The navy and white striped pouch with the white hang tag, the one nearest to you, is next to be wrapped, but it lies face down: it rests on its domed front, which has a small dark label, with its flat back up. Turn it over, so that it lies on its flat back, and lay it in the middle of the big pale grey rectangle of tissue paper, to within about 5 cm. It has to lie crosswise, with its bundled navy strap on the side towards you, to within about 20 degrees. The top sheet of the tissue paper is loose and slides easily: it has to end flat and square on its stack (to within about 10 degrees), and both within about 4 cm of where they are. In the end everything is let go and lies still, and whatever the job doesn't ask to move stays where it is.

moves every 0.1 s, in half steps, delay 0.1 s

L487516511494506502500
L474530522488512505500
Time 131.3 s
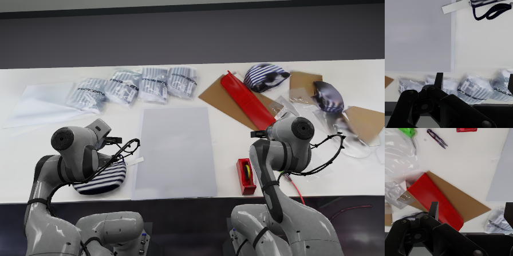C555 R581702381499587549400499499089e569661230 L403702375498587550400499497089e421660225

L455550538479520510500
L440560553473526512500
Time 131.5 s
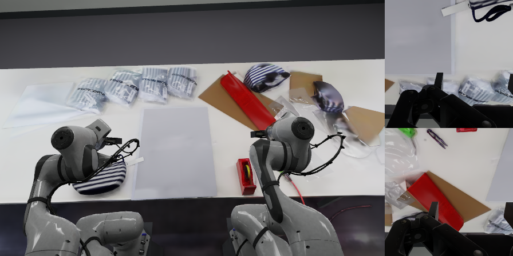C555 R581702381499587549400499499089e569661230 L402704375498588547400499499089e421658226

L427570568467534513500
L420578581461540513500
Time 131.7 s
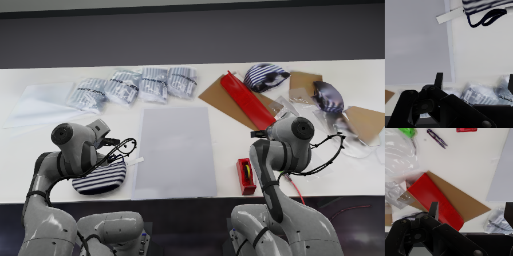C555 R581702381499587549400499499089e569661230 L397709377499591542400496505089e419653232

L413592591455550514493
L406602600449556512493
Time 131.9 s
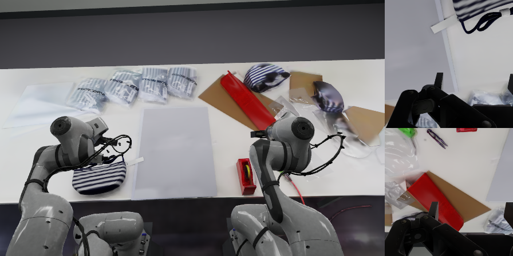C555 R581702381499587549400499499089e569661230 L392716381500594534401495516088e416646242

L398614604443564511490
L394620603437568509500
